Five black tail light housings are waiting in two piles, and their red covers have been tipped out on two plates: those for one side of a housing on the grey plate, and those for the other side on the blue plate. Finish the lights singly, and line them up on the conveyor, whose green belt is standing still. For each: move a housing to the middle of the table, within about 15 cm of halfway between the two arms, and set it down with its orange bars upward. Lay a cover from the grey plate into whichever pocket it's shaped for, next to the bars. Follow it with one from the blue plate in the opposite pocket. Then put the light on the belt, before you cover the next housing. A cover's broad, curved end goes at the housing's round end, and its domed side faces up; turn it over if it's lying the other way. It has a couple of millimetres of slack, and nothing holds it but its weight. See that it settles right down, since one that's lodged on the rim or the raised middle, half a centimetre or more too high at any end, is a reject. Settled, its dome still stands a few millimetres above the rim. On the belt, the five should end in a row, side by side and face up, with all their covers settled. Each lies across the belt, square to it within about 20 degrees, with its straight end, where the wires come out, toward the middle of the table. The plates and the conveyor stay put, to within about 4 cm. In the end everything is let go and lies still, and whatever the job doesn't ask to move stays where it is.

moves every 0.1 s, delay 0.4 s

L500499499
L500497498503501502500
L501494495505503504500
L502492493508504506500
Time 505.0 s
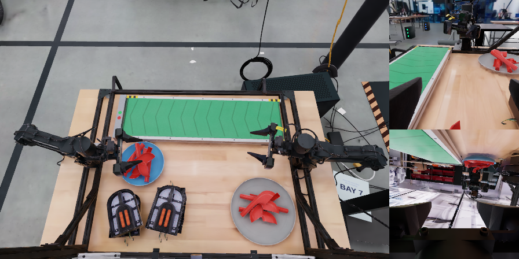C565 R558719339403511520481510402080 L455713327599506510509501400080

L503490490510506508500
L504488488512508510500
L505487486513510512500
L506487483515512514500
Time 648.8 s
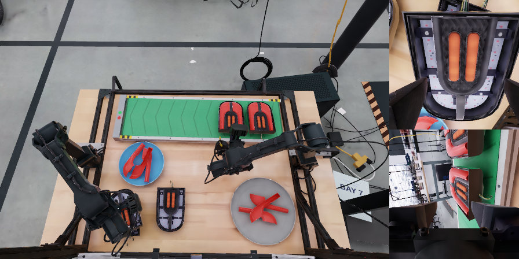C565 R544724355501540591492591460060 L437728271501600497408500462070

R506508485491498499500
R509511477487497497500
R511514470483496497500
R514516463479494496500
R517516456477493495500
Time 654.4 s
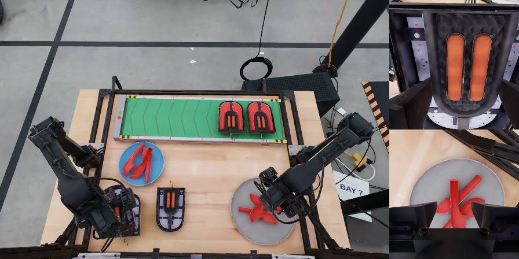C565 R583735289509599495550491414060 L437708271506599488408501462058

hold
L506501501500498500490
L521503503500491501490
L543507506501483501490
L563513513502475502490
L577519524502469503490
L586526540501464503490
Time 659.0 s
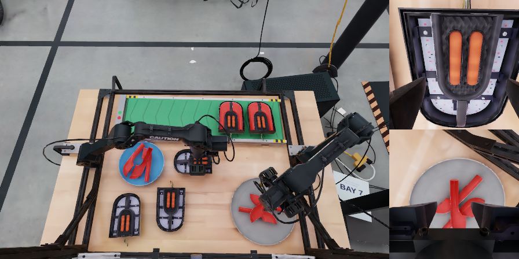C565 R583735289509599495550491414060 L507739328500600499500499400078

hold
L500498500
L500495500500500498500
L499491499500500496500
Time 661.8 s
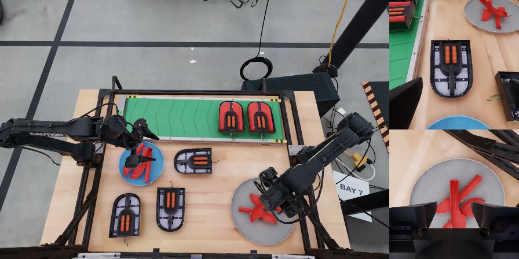C565 R583735289509599495550491414060 L467708326584554493493497400079

L492506499501501493500
L495505499500500495500
L497503500500500497500
L499502501
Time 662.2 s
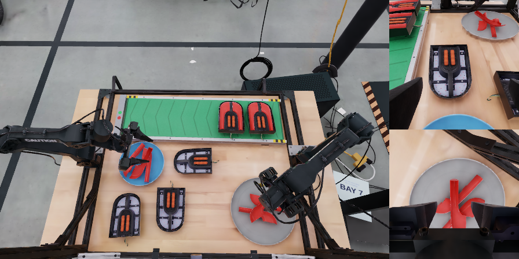C565 R583735289509599495550491414060 L462711326590542492491499400079

hold
hold
hold
hold
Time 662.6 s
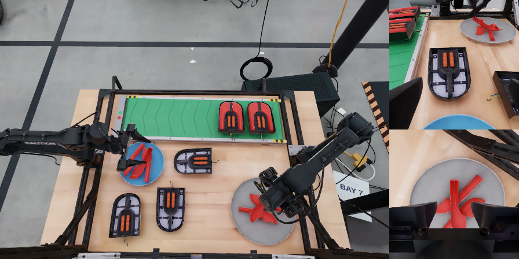C565 R583735289509599495550491414060 L461712326592538491491499400079

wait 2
R500508499500500500495
R501517499500499500495
R502522499500499500492
R502522498501499500492
R501518498501500500492
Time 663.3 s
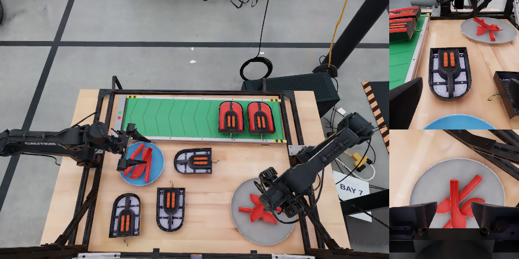C565 R583736289509599495550491414059 L461713326592538491491499400079

R501515499500500499492
R501514500500500500492
R501514500500500500492
R501510500500500500495
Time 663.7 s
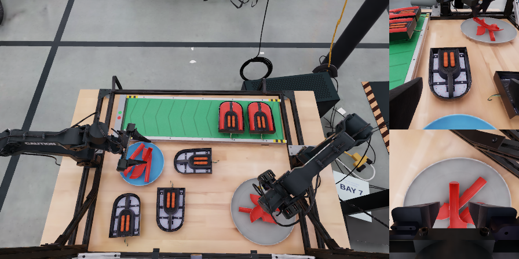C565 R583744289509600496551492414048 L461713326592538491491499400079

R501506500
R500503500
R500502500
R501503501
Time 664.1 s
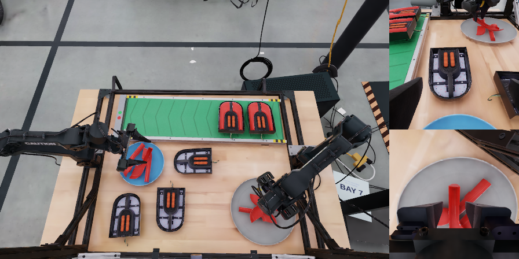C565 R584749289509600496551492414037 L461713326592538491491499400079

R500503500
R500502500500501500495
R500501500500501500495
R501501501500500499492
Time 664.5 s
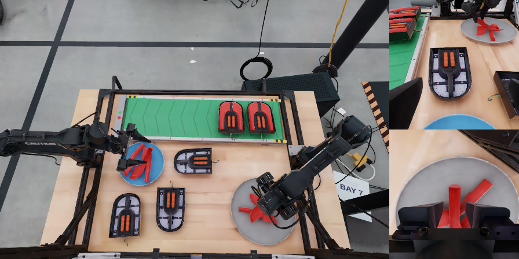C565 R584750289509600496551492414037 L461713326592538491491499400079

R501501501500500499492
R500500500500500500492
R500500500500500500492
R500500500500500500492
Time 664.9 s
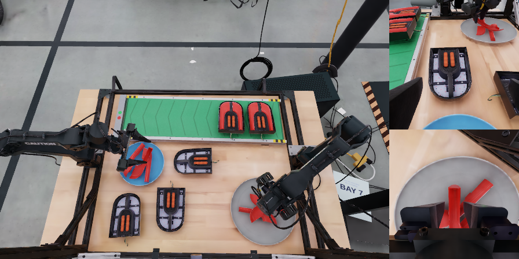C565 R584750289508600495550492414030 L461713326592538491491499400079

R500500500500500500492
R500500500500500500492
R500500501501500500495
R500500500500500500495
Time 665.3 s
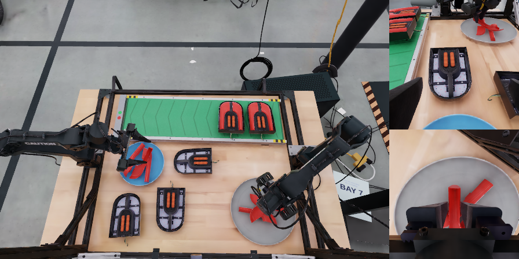C565 R584750289509600495550492414019 L461713326592538491491499400079

R500497500500500500506
R501494500
R500492500
R499492500
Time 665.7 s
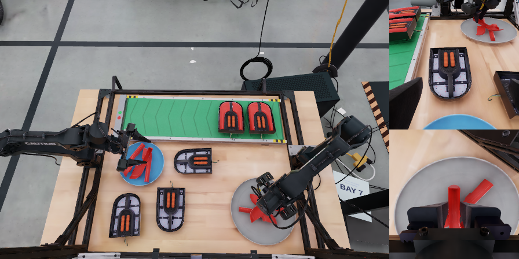C565 R584750289509600496550492414019 L461713326592538491491499400079

R500479500
R500464500
R500474500
R500491500
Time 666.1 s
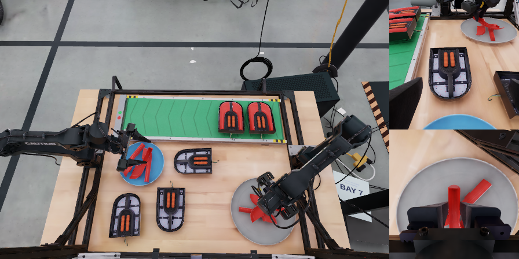C565 R584748289509599496550492414019 L461713326592538491491499400079

hold
hold
hold
hold
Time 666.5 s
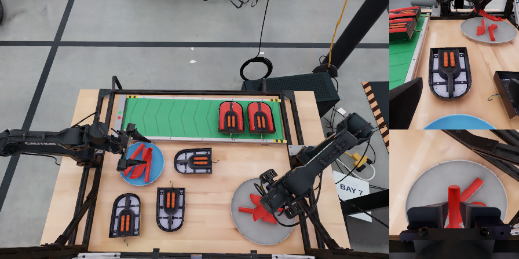C565 R584739289509599496550492414019 L461713326592538491491499400079

L500500500502500500500
L501500500506500499500
L502502501512501498500
L503503502519501498500
L503503502525502498500
L502502501528502498500
